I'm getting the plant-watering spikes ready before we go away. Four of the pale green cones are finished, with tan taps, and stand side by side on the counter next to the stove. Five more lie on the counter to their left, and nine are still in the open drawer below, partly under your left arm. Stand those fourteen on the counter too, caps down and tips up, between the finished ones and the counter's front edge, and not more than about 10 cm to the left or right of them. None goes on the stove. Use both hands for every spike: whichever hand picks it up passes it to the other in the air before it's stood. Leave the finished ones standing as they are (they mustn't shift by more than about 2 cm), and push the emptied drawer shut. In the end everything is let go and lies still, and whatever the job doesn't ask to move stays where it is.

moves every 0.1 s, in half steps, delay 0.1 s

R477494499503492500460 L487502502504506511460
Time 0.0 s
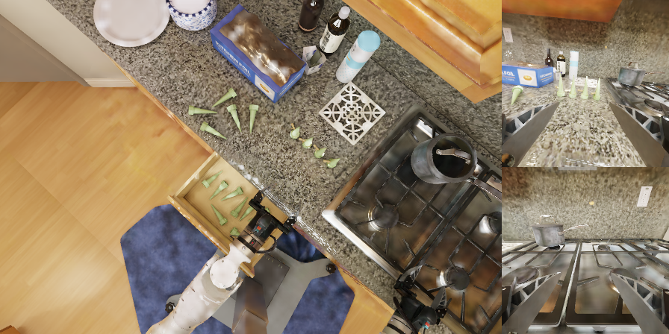C581 R638718206566522572574499433087e546723091 L531714269564512576577491437086e435721153

R454486498504486498460 L476502506506512524460
R419476520508474497468 L458504533511520542473
R388468546512462495487 L452504556515528556492
R379470557512460495495 L446504575519528561500
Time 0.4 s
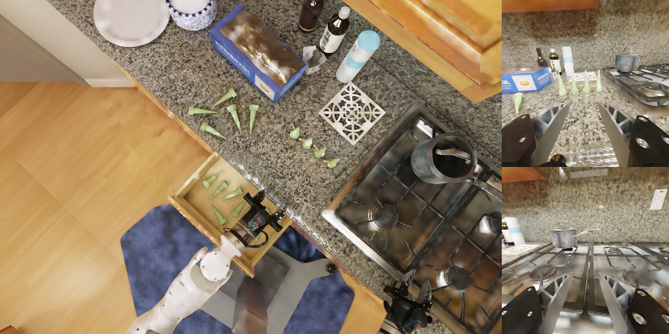C581 R625715210555517582583501444043e544720085 L526715273569524568568512428046e426716164

R381474561512460495500 L449506575519530561500
R381476564512460495500 L449508577517530560500
R383480562511460496500 L449506577517528560500
R384478564511460496500 L450508576516528561500
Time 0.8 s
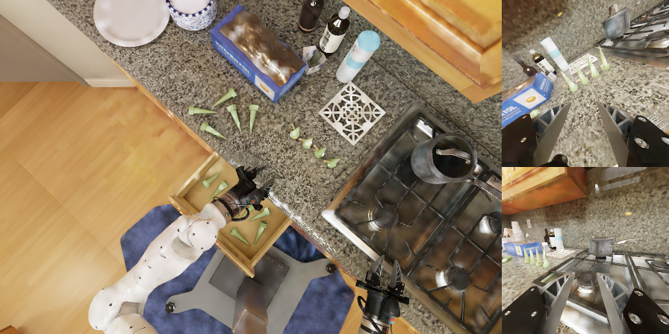C581 R599709222528507596596502472040e548719082 L516717287568547557536546419045e412698190

R383480565512460495500 L451510574516530561500
R383482565512460495500 L450506576516528561500
R384484564512460495500 L449508575516528561500
R384484564512460495500 L451502574516530558500
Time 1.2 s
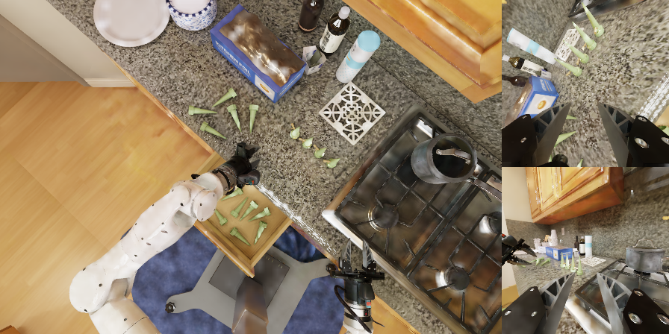C581 R574704236499497600600500501040e556721088 L506718302553569550491563423045e413679209

R383486562512460495500 L454502574516528558500
R383486562512462495500 L456500573516528558500
R383488562511464496500 L455500570514530560500
R381488561508474497500 L453500570514528560500
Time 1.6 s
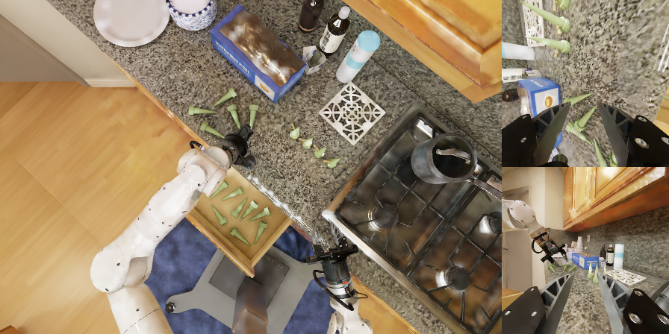C581 R549701249470489595595495530040e561724102 L497719317530582550446557439045e425677220

R379490560504484498500 L454502569516528558500
R381488555503492500500 L455508564515528556500
R388490553 L457512558512526553500
R420494537 L473514540507518538500
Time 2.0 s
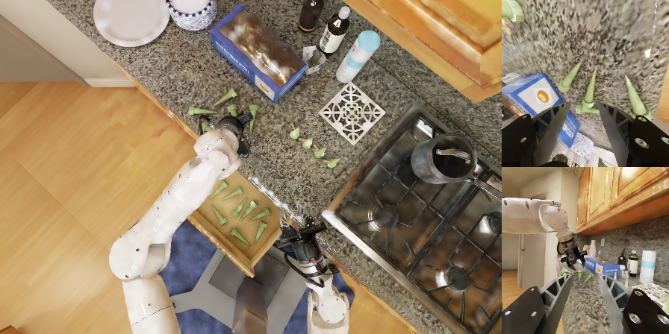C581 R525698261461486591592493539040e557726117 L487720331505583556414532460045e436674227

R452496522 L485514524504510522500
R482500511 L492510512502504510500
R492500503 L499504502
Le496490502
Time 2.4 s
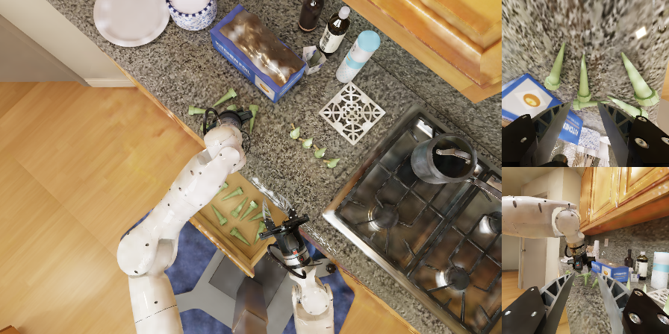C581 R515697265460486591592493539040e553726122 L484722335497581558408520467045e440673229

hold
L496500502
hold
hold
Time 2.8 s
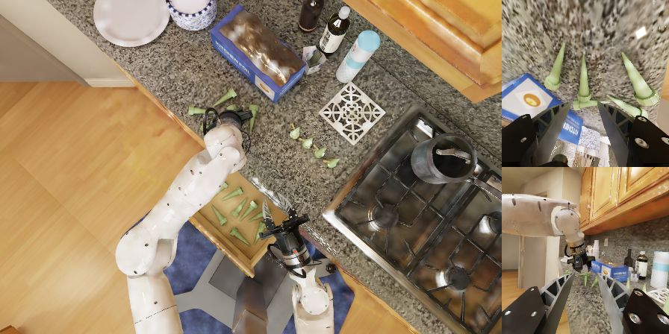C581 R516697265460486591592493539040e553726122 L484722335497581558408520467045e439672229

hold
hold
hold
hold
R503498508 L500518516
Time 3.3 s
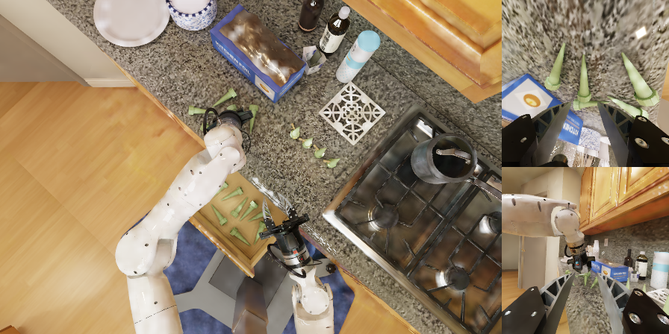C581 R516697265460486591592493539040e553726123 L484722335497581558408520467045e440672229

R506496518 L498536530
R508494533 L497548531
R510492546 L494544532
R491494547 L494532522
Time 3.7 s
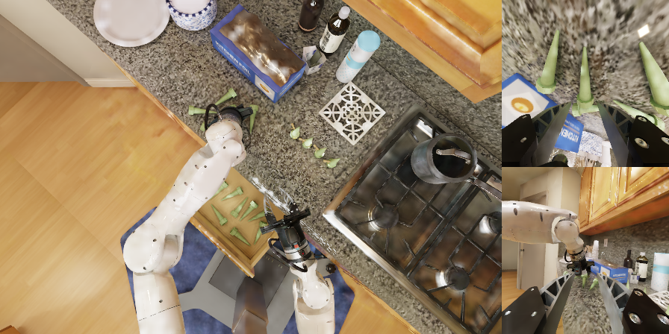C581 R516696271460486591592493539040e553725127 L485728341497581559408521467045e444673230

R472500542496500502500 L492520512
R456504533493502508500 L498508506500498500460
R455504527491504511500 L502504501500498500460
R449506522488504514500 L503502500500500500471
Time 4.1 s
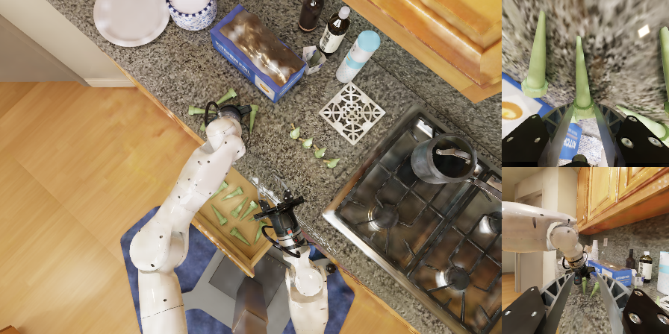C581 R510695279462487592593497538040e549724135 L484732344497581559408521466030e447674231

R472506510493504508500e489496509 L501502498499500502471e502500501
R490508499e520500504 L501502498499500502471e502500501
R482508508493502505500
R479502509495502506500e498496511 Le498502499
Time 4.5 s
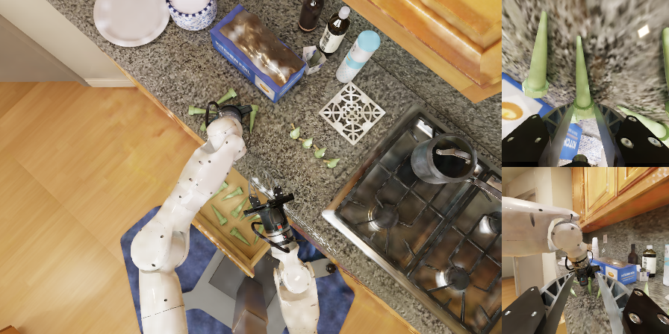C581 R505696281465489593593504535040e546723138 L484732344496581558408520466030e447674231

R465500510495502509500 L501490490495496490490
R484506510495502506500e499496510 L501490490495496490490e491498498
R486502501e516498509 L497492500e496498499
R484506510493502505500 L502486491495498490490
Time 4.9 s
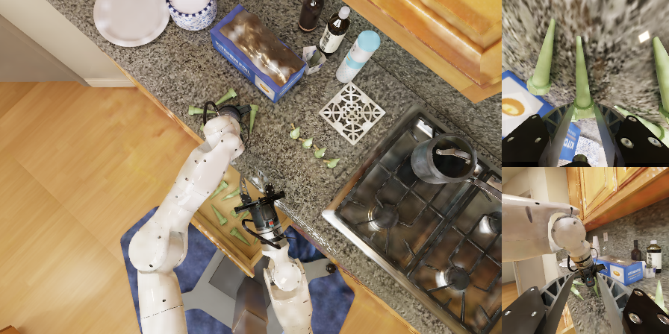C581 R500695283467490594593510534040e544722140 L484731342499582557410523464030e446673231

R478504507496502505500e498496511 L502486491495498490490e491496498
R469500508496502507500 L498466475490490475490
R486508509495502503500e501494511 L502476473490492478490e476496495
R489502501e516496512 L494482498498496493490e491496498
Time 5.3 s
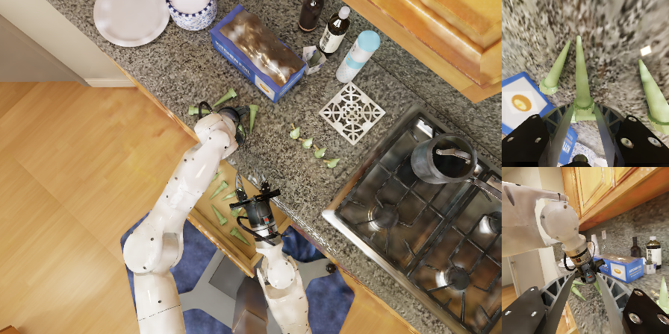C581 R496695285469492595594515532040e544721143 L484728338507586551415531459030e443673230

R486506509495502506500 L508478470487492478490
R478504513493502508500 L506458441477484456490
R477500509495502506500 L496444438477480451490
R495506506 L502450433474482451490
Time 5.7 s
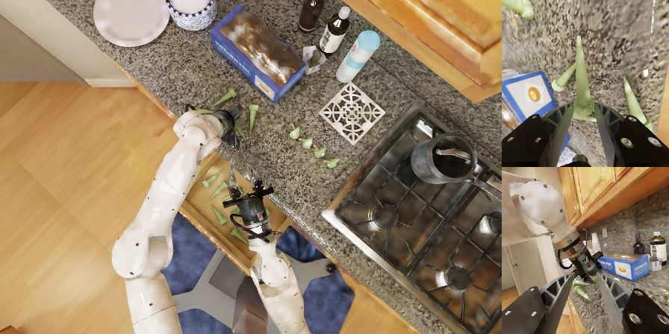C581 R492695287470493595593519531040e543719146 L485722330523588541427544447030e436672228

R497504500e522498508 L505452433474482451490
R501506498e529498509 L501452435475480452490
L501454432475480452490e426482454
L501456435477482453490e427476450
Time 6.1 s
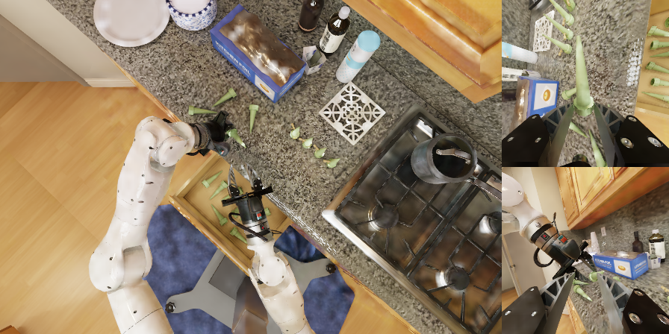C581 R492696287471494596593520530040e545719147 L486711315551581529456554428030e423671221

L498464438477484459490
L503476457482490471490
Re518498507 L500486476490494484490
Re518498507 L502494489497498492490
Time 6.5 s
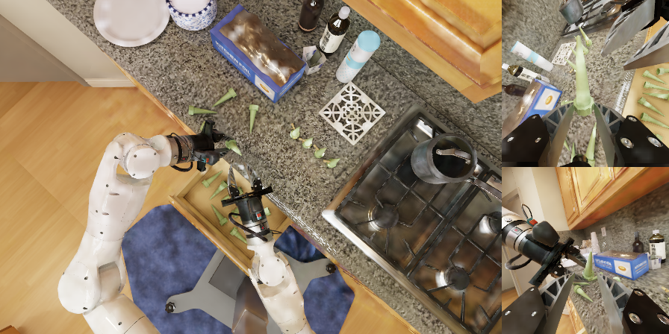C581 R492696287471494595593520530040e545719147 L487704304569569524478551417030e412667212

L497498497
hold
hold
hold
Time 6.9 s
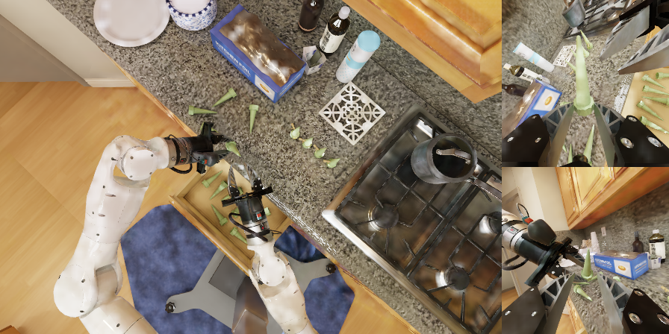C581 R492696287471494595593520530040e547718148 L487704303570568524479551416030e411666211

hold
hold
hold
hold
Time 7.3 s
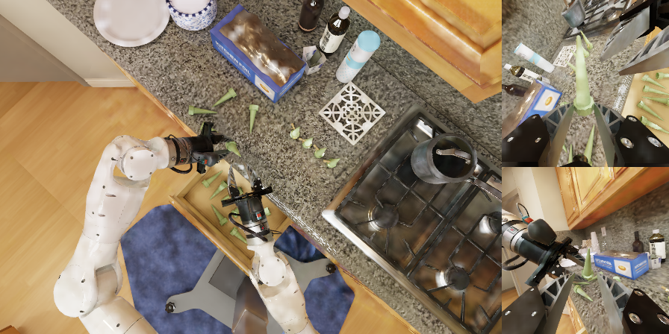C581 R492696287471494595593520530040e547718149 L487704303570568524479551416030e411666211

R496500523497498500500
R492498546494498500500
R490498552
R488504548496500502500
R492506533496500502490e507474535
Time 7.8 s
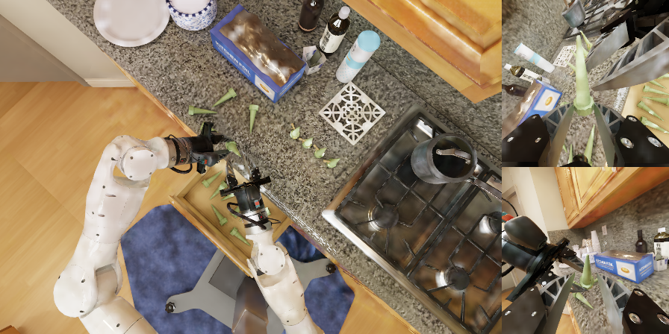C581 R490695295470496595593521530040e545714155 L487703303570568524479551416030e411666211

R496502520498500499490e516480527
R499504510500500497466
R499504504500500500470
R497502500500500500486
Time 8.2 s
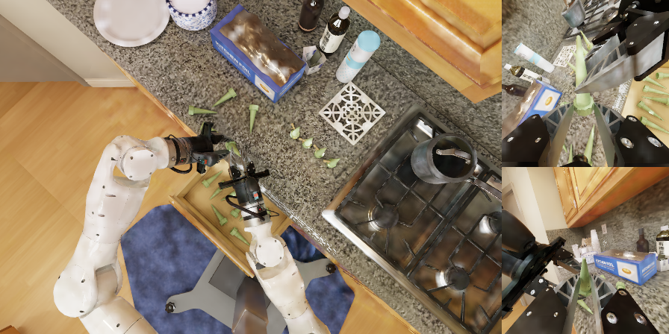C581 R489695299470497595593522530015e546711159 L487703303570568524479551416030e411666211

R497502500498500499487e507496504
R497502500498500499487e507496504
R497502500500498500487
L501502498500500500514
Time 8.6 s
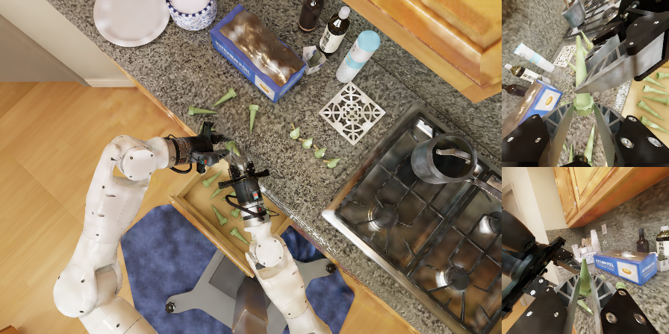C581 R489695299470497595593521530015e547710160 L487703303570568524479551416030e411666211

L501500498500500500514
L486496504501498508511
L467494511500496518500
R516514503491502495490e523492510 L459506526503494537500
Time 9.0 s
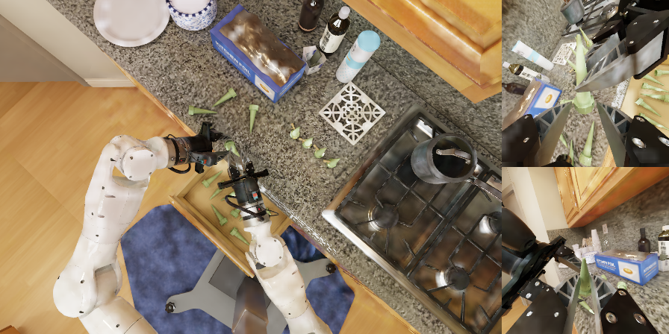C581 R489695299469497595593522530015e548710160 L484703304566571525477550416043e412666212

R529526504484504491490e531488513 L453522542505492552500
R549536505473508482490 L461524545504494554500
R559552506463510479490 L459528547503492555500
R571550506462512477490 L458532546504492556500e558480543
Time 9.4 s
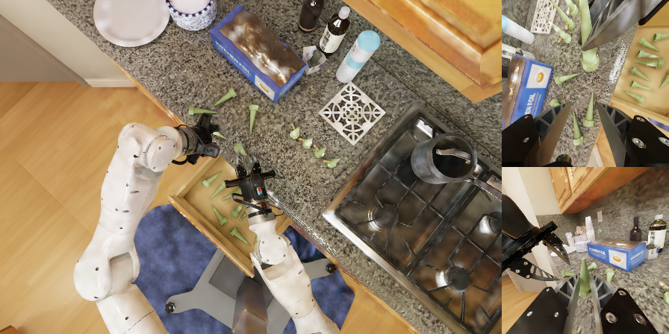C581 R496704300474517595596517523015e552708163 L474708312533590530464541416043e421667220

R573552505460510476490 L459536541504492556500e555476537
R566546507462510477490 L457540534504492556500
R566546509463510479490 L464544527502492552500
R539534510475506486490e508450539 L473536519501494535500
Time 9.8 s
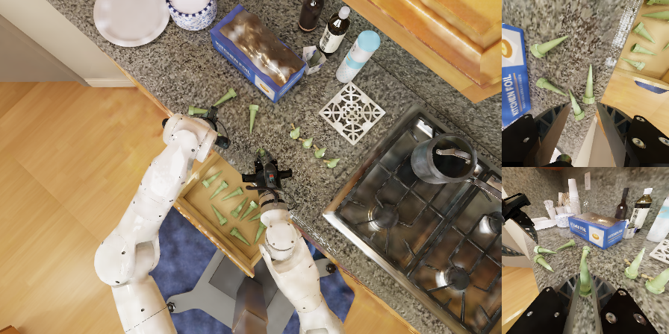C581 R511716301488548587599504512015e552701169 L466716320493594534454527415043e433664228

R522524514485506493490e513456530 L481530510500496521500
R511514509494502495490 L488514505499498510500
R502502504 L499506502e502488501
Le497488500
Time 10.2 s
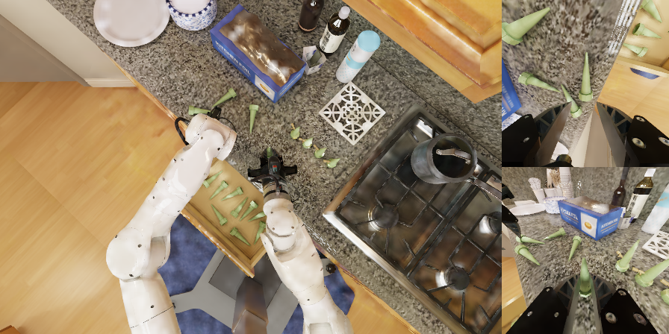C581 R516720303493557582600500509015e554694174 L463721322479592533453520414043e438664230

L492500503
L493502502
L494500500
hold
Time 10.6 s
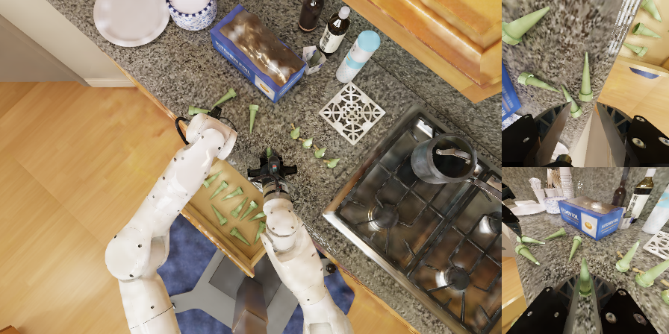C581 R516720303493557582600500509015e554694174 L463721322479592533453520414043e438662230

hold
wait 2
R500510500 L496522507
R502520501503502503490 L491542516
R504526501 L487554515499502502500
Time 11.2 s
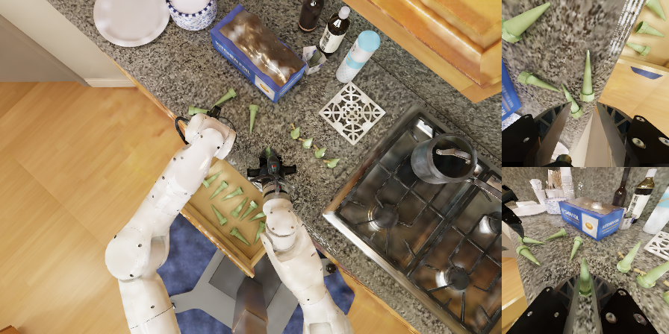C581 R515721303492556582600501509015e554694174 L462723324479592534453521414043e438663230

R506524500e517500499 L487552515
R503512500e520492501 L489536509
R504506501 L495522503e502492501
R502504501501500498526 L499510502500500500460e497488500
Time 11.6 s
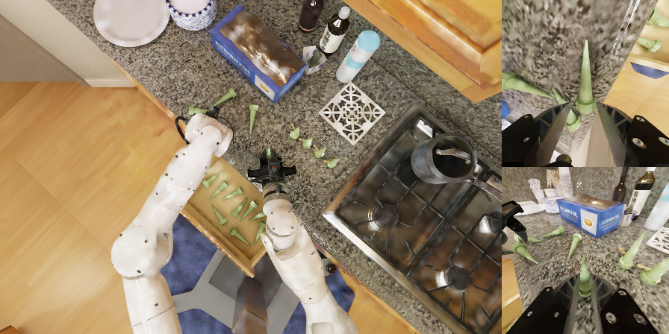C581 R516725303492556583600501508015e556695174 L461732326480592534452521415043e440665231

R503504500501500498526 L490502499502500501460
R503502500501500498519 L494502498500500500472
Re516490503 L500504497500500500472
R499494489502498510500e532502493 L509492489498498490472
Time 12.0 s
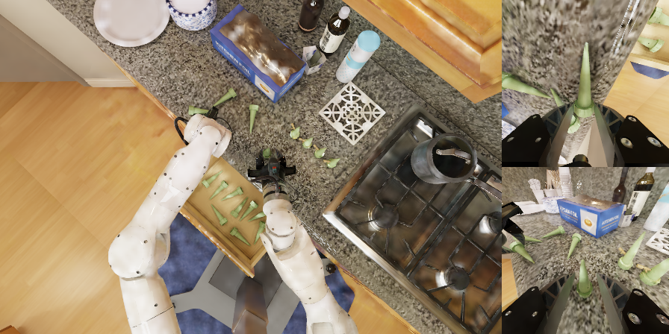C581 R515725303492555583600501509039e557695173 L460732326479592534452521415030e438664230

R504484480505496515500 L516478482493494481490
R495478464508494531500 L534468464490488465490e466480487
R485466450510490543500 L553466448488484453490e447482478
R478462446513488546500 L554470441489484451490
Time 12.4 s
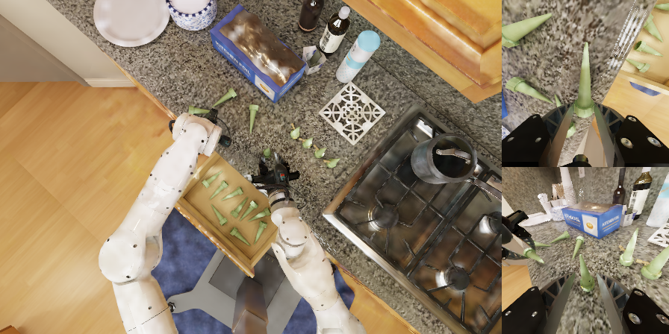C581 R516721298481549585598517512039e564700168 L466728320497596528463524410030e433662228

R468462448513488546500 L565474437488486450490
R452468458510488546500 L563474436488486450490
R445470471510490546500 L565474437488486450490
R443476477510490543500 L558474442488486453490
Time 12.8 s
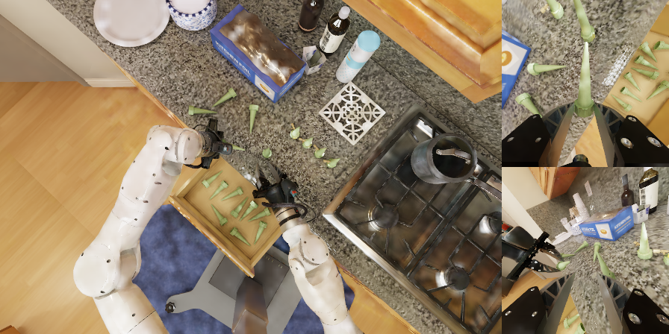C581 R509713289460531586586546523039e570709157 L479722307531593520484526405030e421662221

R449480482509490542500 L557474443488488455490
R466488487506494529500 L538482459492492469490
R481494489501498517500 L522492474496496483490
R488496492499498510500 L510498488498498493490
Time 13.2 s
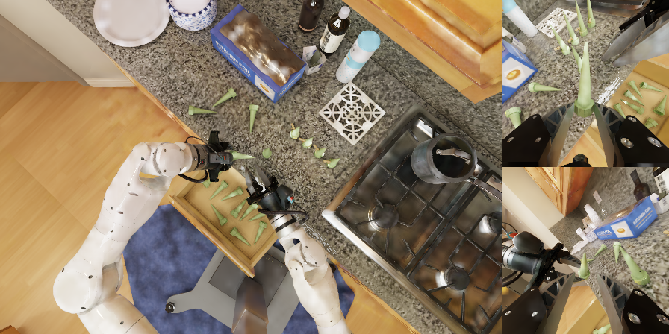C581 R501709286450514586571563531039e567713152 L489718297554582517499521402030e413662214

R491496495
R494500498
R496502499
R496500499
R496500499
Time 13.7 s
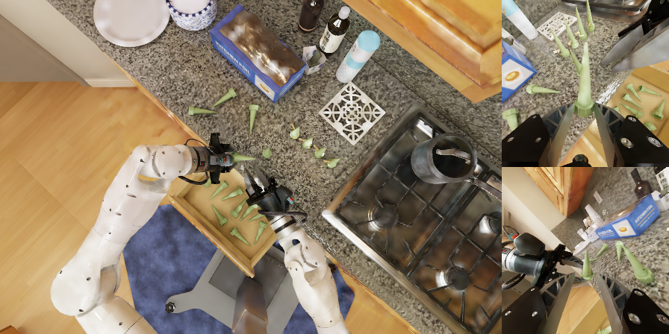C581 R500709286449513585569565531039e567714151 L489717296556581517500521402030e412661213

hold
hold
hold
hold
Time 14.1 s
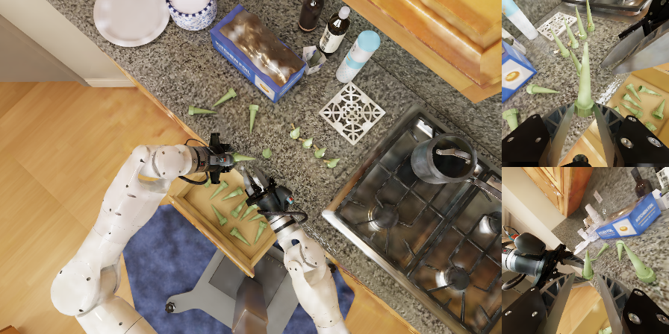C581 R499709285449513585568566531039e566713152 L489717296556581517500521402030e412661213

R489508519503500497500
R477514536507502495500
R472516539505502497500
R476518540
R485510529500500497490
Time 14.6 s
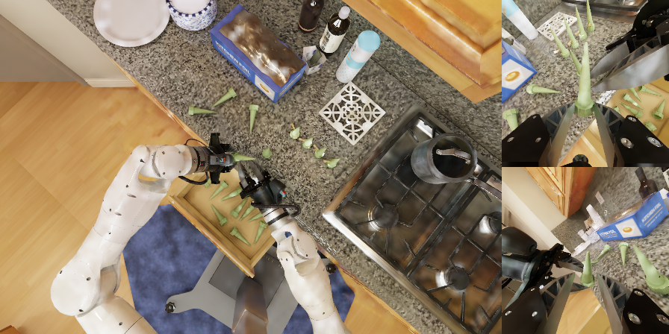C581 R495711292450510586570563533039e563711156 L489717296556581517500521402030e412661213

R493508518500500497490
R496504507500500500466
R496502502500500500470
R497498500500500500485
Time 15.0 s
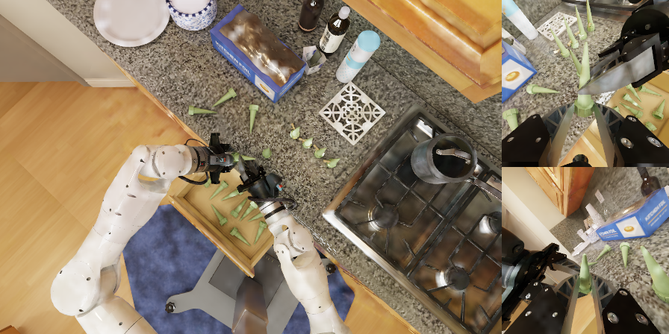C581 R494712296450511586571563533017e561709160 L489717296556581517500521402030e412661213

R497498500500500500485
R497498500500500500485
hold
L500498500500500500516
L501498498500500500516
L494488498506508505512
L486478498512516513500
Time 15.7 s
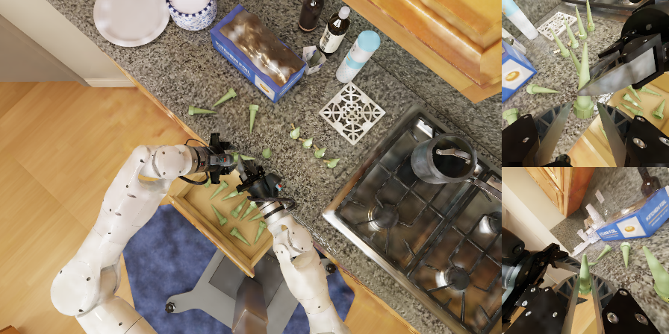C581 R493712296450511586571563533016e560709160 L489717296555582517499522402044e412661213

R506504500500500494490 L481462513524530524500
R508506499496502489490 L482450527532542530500
R515512497493506478490 L501464548533544532500
R518512494491506471490 L512486563533542532500
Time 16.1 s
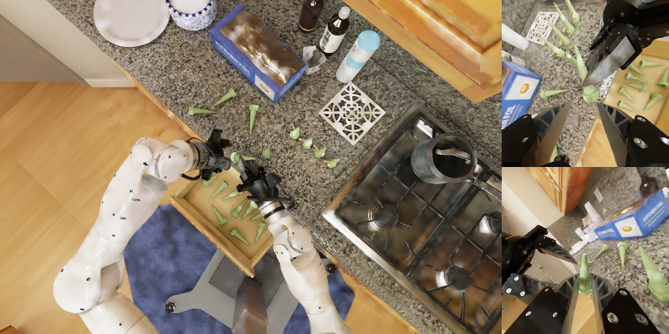C581 R494713296453516587575559530016e561709160 L485710300543588521470536412044e415660216

R521510494491506471490 L521504561533542532500
R522512496491506471490 L521512561535542533500
R521514494489506470490 L527518558534542534500
R518510494491506468490 L529520555532542533500
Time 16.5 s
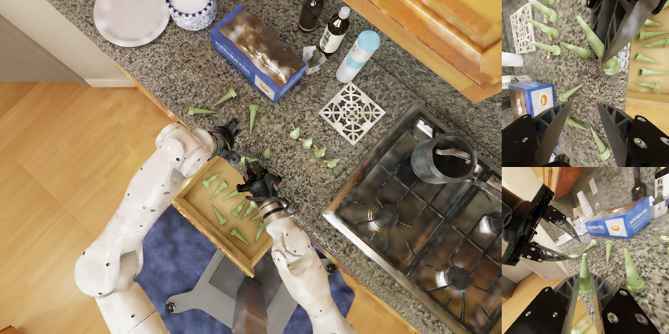C581 R499717294462533587588543522016e562706162 L489711314529590534434544439044e425661224

R514506493492506469490 L531524553532542533500
R515510495491506471490 L528526553532542536500
R517510496489506470490 L531530550532542536500
R520510496489506470490 L531530550532542533500
